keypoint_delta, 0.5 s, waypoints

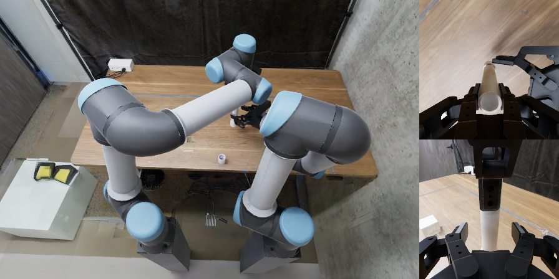R 130 828 691, -63 38 68, 73 -1 69, 62. L 117 771 702, 0 100 0, 74 0 -68, 25. Camera 1016, 0 84 55, 100 0 0

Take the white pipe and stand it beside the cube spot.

R495504506495500495502501502 L500500500482500517518500483
